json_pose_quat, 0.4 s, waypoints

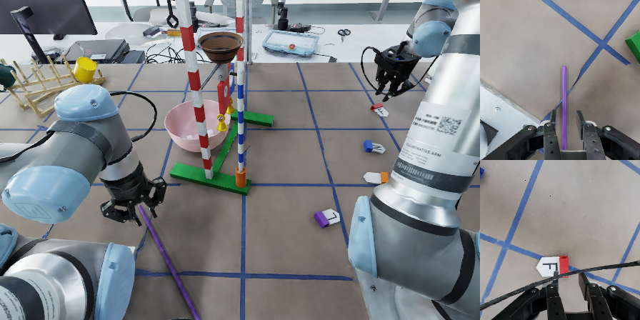R 663 -485 61, 13 6 -99, 90 41 14, 34. L 178 226 54, 0 0 -100, 59 -81 0, 32. Camera -133 -7 579, 68 2 -73, 2 -100 -2
{"right": {"position": [0.663, -0.485, 0.061], "rotation": [0.036, 0.538, 0.840, 0.061], "gripper": 0.034}, "left": {"position": [0.178, 0.226, 0.054], "rotation": [0.000, 0.951, 0.308, -0.002], "gripper": 0.032}}

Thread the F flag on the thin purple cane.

{"right": {"position": [0.661, -0.486, 0.025], "rotation": [0.035, 0.537, 0.841, 0.060], "gripper": 0.031}, "left": {"position": [0.177, 0.226, 0.015], "rotation": [0.000, 0.951, 0.308, -0.003], "gripper": 0.029}}
